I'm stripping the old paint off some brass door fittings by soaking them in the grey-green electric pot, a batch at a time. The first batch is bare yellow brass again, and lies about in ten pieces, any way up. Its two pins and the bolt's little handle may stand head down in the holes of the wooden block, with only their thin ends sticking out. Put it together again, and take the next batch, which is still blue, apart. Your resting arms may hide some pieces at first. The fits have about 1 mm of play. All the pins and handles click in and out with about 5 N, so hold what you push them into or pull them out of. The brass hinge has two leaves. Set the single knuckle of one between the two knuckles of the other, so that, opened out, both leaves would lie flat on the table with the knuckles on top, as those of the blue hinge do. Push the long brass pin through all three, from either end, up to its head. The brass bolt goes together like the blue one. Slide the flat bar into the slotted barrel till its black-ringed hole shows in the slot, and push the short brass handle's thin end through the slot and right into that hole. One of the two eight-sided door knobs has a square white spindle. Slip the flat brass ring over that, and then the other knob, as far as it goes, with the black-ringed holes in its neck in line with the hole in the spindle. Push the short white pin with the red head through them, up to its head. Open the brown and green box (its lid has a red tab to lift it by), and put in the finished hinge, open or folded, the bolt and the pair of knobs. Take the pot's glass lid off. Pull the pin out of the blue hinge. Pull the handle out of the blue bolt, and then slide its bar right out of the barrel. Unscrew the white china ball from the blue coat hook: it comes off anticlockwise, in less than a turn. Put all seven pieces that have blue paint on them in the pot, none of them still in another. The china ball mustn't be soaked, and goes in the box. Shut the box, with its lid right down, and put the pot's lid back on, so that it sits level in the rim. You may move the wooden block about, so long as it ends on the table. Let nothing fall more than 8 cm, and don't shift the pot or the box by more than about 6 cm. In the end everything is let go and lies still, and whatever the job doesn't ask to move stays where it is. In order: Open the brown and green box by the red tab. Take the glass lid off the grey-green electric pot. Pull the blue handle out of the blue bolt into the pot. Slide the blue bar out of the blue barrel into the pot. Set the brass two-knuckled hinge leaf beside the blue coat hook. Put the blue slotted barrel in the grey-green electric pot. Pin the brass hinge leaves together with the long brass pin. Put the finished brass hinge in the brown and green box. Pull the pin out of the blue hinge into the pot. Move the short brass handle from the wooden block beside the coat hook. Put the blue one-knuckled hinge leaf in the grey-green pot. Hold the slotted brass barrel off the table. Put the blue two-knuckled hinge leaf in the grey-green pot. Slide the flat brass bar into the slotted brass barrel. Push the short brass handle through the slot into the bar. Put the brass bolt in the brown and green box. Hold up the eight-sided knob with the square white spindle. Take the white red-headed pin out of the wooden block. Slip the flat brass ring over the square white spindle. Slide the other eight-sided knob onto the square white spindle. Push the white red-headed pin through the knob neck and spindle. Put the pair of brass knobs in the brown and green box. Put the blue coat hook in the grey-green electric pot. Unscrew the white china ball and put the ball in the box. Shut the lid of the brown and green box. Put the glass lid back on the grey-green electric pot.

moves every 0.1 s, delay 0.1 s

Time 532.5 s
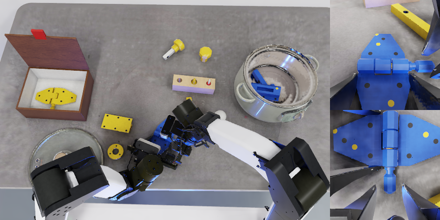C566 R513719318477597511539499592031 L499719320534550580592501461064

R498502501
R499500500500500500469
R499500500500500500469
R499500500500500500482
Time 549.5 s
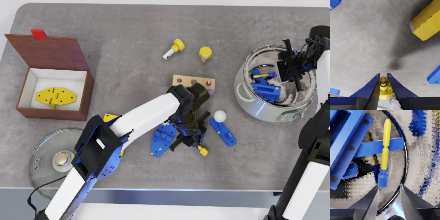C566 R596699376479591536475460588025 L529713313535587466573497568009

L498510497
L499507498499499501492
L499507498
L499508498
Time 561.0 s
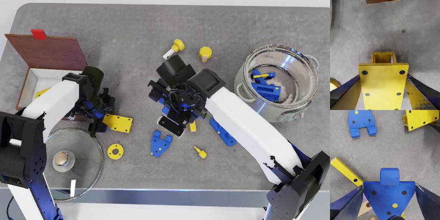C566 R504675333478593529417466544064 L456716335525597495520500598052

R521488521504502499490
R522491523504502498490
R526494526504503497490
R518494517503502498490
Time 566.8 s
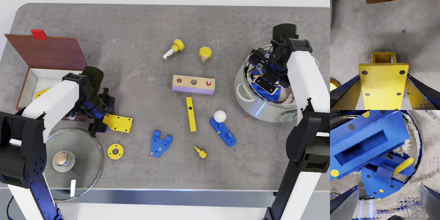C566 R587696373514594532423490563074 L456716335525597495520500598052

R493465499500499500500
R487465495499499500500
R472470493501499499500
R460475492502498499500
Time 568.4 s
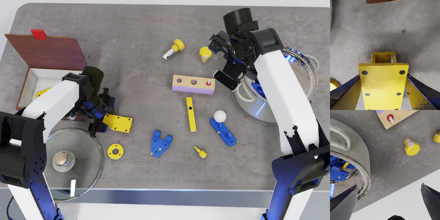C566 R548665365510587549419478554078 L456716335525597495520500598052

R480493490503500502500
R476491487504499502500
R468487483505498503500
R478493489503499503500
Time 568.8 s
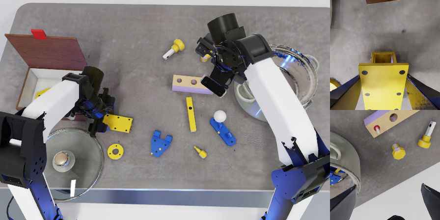C566 R538661360506584554418473551078 L456716335525597495520500598052

R480500489502500502500
R475503485
R471502483501499502500
R474511484499499501500
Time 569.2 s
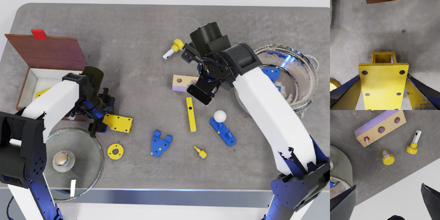C566 R528659354503583556418470549079 L456716335525597495520500598052

R477520485498499499500
R474524485497499498500
R475526484496499497500
R477529484496500497500
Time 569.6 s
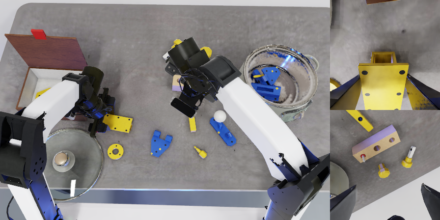C566 R519665348503584554417472548079 L456716335525597495520500598052

R478531483496499496500
R485522489497500497500
R486521488498500497500
R485524484497500496500
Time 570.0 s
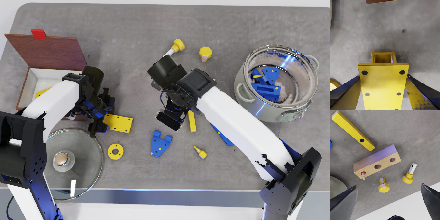C566 R511673342506586550415478548079 L456716335525597495520500598052

R480530478496498496500
R487523485497499497500
R489521485498499496500
R487524482499499495500
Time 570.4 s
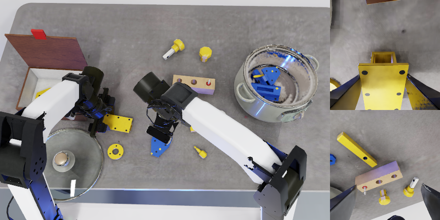C566 R505681335509588547413483547079 L456716335525597495520500598052

R483530475498498495500
R489522483498499497500
R491520484499499496500
R491524479499499495500
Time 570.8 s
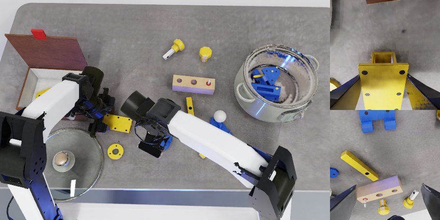C566 R501688328511588546411488545079 L456716335525597495520500598052

R487530472498498494500
R492521481499499496500
R495520485500499496500
R497521486500499496500
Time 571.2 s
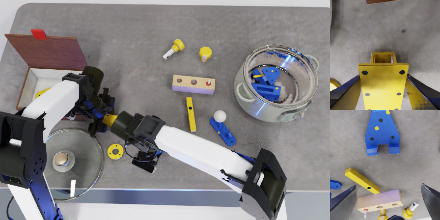C566 R496696320516588545410494543079 L456716335525597495520500598052

R496523483500498495500
R497520486500498496500
R498514491500499497500
R500513496
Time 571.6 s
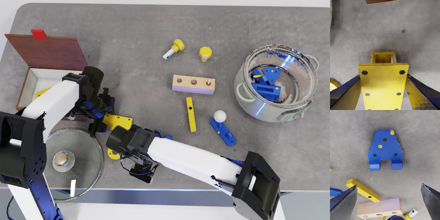C566 R494702315518587546409497540079 L456716335525597495520500598052

R502514498
R502514499500500498500
R502513499
R502512498
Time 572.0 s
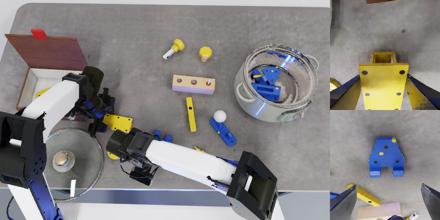C566 R495706314519587546409498540079 L456716335525597495520500598052

R502512498500499498500
R501512498
R501510499
R501507499
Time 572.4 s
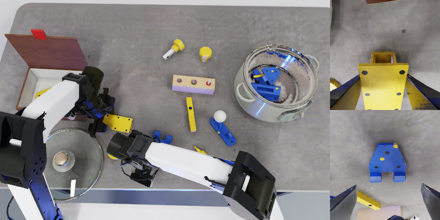C566 R495708314519586547408499540079 L456716335525597495520500598052

R502505499
R502505499
R502504499
R501503500
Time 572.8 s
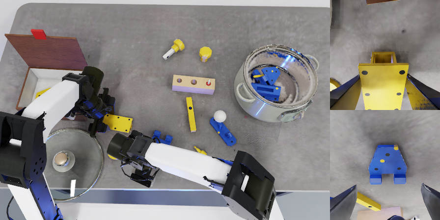C566 R495709314519586547408499540079 L456716335525597495520500598052

R501502500
hold
hold
hold
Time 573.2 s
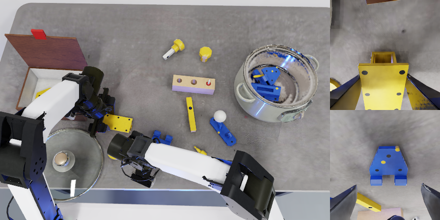C566 R495710314520586546408500540079 L456716335525597495520500598052

R502509505500500499506
R504517508500500499506
R504519510
R502513509
R501510507
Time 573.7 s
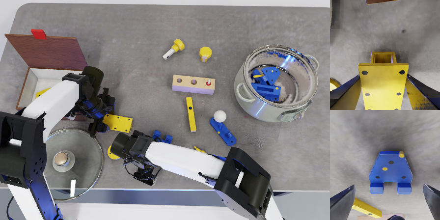C566 R496715316521586546408501540084 L456716335525597495520500598052

R501509506
R501508505
R501504503
R501504503
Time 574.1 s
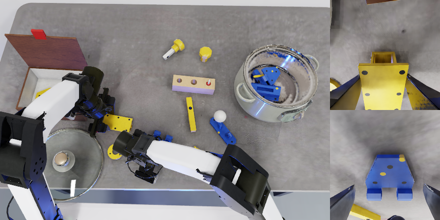C566 R497719318521586546408501540084 L456716335525597495520500598052

R501505503
R502507504
R501507504
R501504503
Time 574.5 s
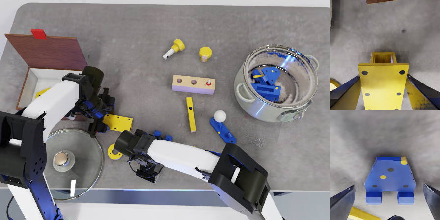C566 R497720319521586547408500540084 L456716335525597495520500598052

R501503500
R501503499499500500460
R501503499498500500460
R502503498498500500460
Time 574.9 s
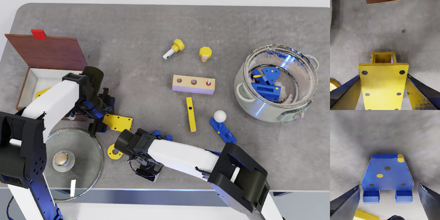C566 R497720320520585548408499540071 L456716335525597495520500598052

R502503498498500500460
R502503498498500500460
R502503497498500500460
R501503497
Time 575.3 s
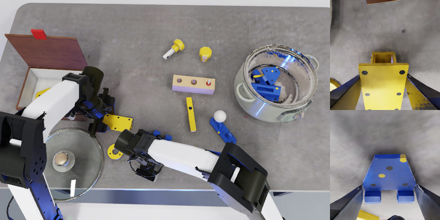C566 R497720320520585548408499540064 L456716335525597495520500598052

R501502497
R501502497
R501502497
R501502497
R500502497
R500502498
R501502498
R501502498
R500502498
R500502498
R500502498
R500502498
R501494500
R501485502
R505474512498500501490
R507463524501501502490
R510453542505501504490
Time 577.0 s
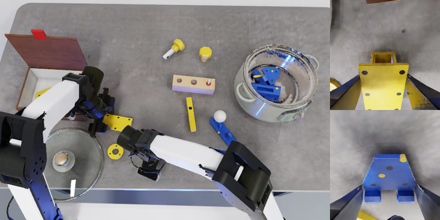C566 R500718319520590539408503540064 L456716335525597495520500598052

R513448553508502506490
R518448554508501506490
R522447553508501505490
R526446550508501504490
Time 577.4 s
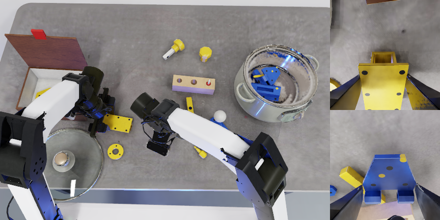C566 R505707332516592537410498543064 L456716335525597495520500598052

R529446548509501504490
R533446544510500503490
R535445542511500503490
R538446538511500502490
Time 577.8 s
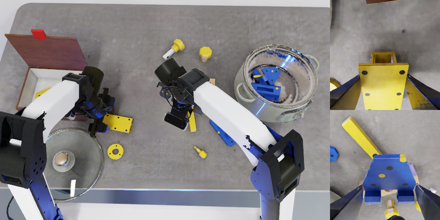C566 R518691347509592537411491544064 L456716335525597495520500598052

R541448536511501501490
R540458532510501499490
R538468529508500498490
R534475526507500497490
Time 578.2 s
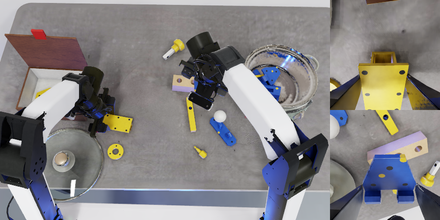C566 R532679356505592539411486544064 L456716335525597495520500598052

R536481526506501497490
R538487525504501496490
R540489525503501495490
R528488520505501495490
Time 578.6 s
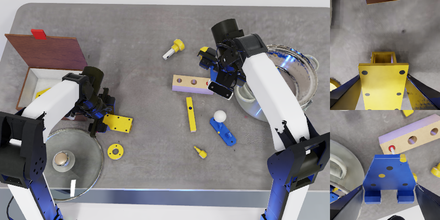C566 R545678362504593536411487544064 L456716335525597495520500598052

R528489518505500495490
R533489519504500496490
R543490522503501495490
R533489517505501494490
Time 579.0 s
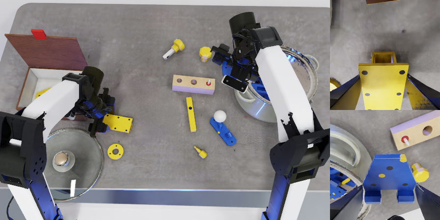C566 R555678365503595533411488544064 L456716335525597495520500598052

R531490514504500495490
R534491515504500496490
R545492516503501495490
R534491513504501494490
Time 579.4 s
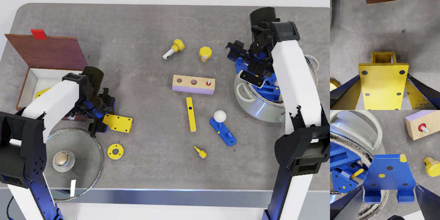C566 R566680368502595530411488544064 L456716335525597495520500598052

R531491511504500494490
R535493512504500495490
R544495512503501495490
R542503511502501494490
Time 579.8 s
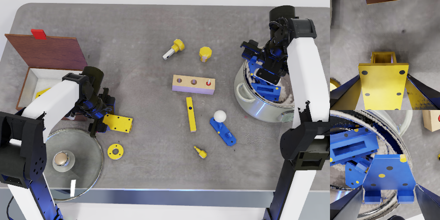C566 R576681369501596527411488544064 L456716335525597495520500598052

R532508509502500494490
R523507509503500495490
R518507510504500494490
R514506510504501493490
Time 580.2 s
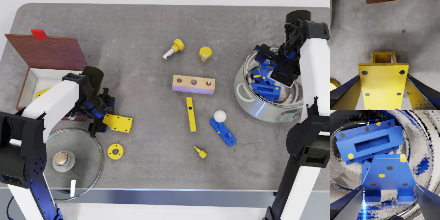C566 R585687369499597523411488545064 L456716335525597495520500598052

R511505509504501493490
R511502510505501493490
R511500510505501493490
R511496510505501493490
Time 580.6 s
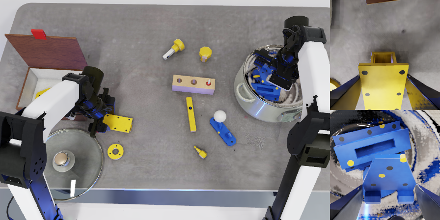C566 R586692369499598522411489545064 L456716335525597495520500598052

R510495509505501493490
R510497509505501493490
R510498509505501493490
R510496510506501493490
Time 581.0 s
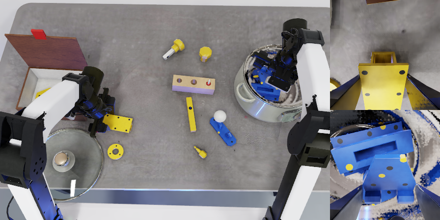C566 R586695369498598522411489545064 L456716335525597495520500598052

R510493510506501493490
R510490510506501493490
R511487509506501492514
R511487509505501492512
